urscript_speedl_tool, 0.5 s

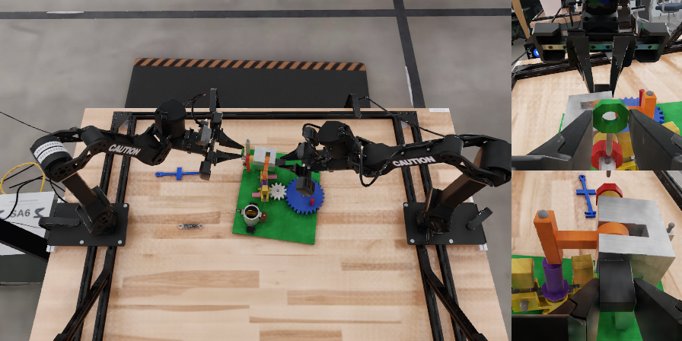R 73 914 447, -85 50 18, 14 -12 98, 19. L -50 870 459, 98 15 -15, -16 11 -98, 19. Camera 1042, 0 91 42, 100 1 0

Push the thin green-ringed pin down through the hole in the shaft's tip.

speedl(in_tool([0.000, 0.000, 0.000, 0.00, 0.00, 0.00]), a=5) # right
rq_move(243) # right
speedl(in_tool([-0.017, -0.001, 0.007, 0.00, -0.02, 0.04]), a=5) # left
rq_move(240) # left
